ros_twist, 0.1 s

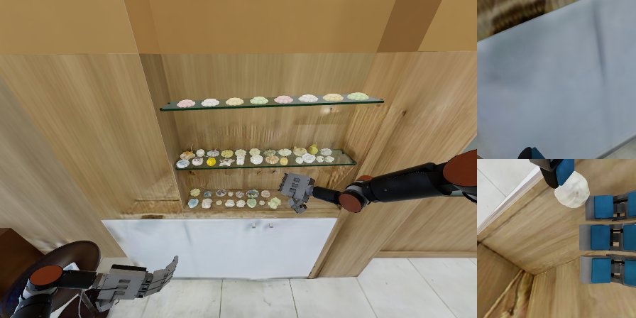R 677 -285 99, 19 -67 -72, -97 -21 -6, 17, tips -98 -66 136, -93 -103 130, -61 -107 118, -37 -125 116. L 462 429 -75, 89 27 -37, 28 -96 -4, 145, tips -105 36 147, -157 205 127, -127 222 126, -95 235 127. Base. Camera 122 1 691, 85 1 -53, 1 -100 -1

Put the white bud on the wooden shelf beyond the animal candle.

right_twist: {linear: {x: 0.018, y: -0.001, z: -0.043}, angular: {x: 0.00, y: 0.00, z: 0.00}}
right_gripper: {position: 0.016}
right_thumb: {thumb_x: 0.000, thumb_y: 0.000, thumb_z: 0.000}
right_index: {index_x: 0.000, index_y: 0.000, index_z: 0.000}
right_middle: {middle_x: 0.000, middle_y: 0.000, middle_z: 0.000}
right_ring: {ring_x: 0.000, ring_y: 0.000, ring_z: 0.000}
left_twist: {linear: {x: 0.000, y: 0.000, z: 0.000}, angular: {x: 0.00, y: 0.00, z: 0.00}}
left_gripper: {position: 0.144}
left_thumb: {thumb_x: 0.000, thumb_y: 0.000, thumb_z: 0.000}
left_index: {index_x: 0.000, index_y: 0.000, index_z: 0.000}
left_middle: {middle_x: 0.000, middle_y: 0.000, middle_z: 0.000}
left_ring: {ring_x: 0.000, ring_y: 0.000, ring_z: 0.000}
cmd_vel: {linear: {x: 0.000, y: 0.000}, angular: {z: 0.00}}
